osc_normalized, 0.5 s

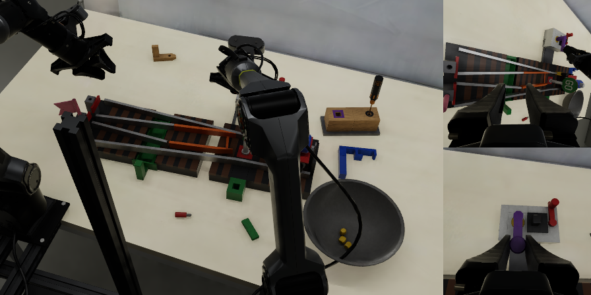R 464 -27 108, 59 8 -80, 17 -98 3, 19. L 291 247 207, 40 -43 -81, 28 -78 56, 28. Camera -360 -317 960, 57 25 -78, 40 -92 0

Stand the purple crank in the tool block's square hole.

[-0.006, -0.009, -0.003, -0.003, -0.012, -0.010, 0.29, 0.000, 0.000, 0.000, 0.000, 0.000, 0.000, 0.43]
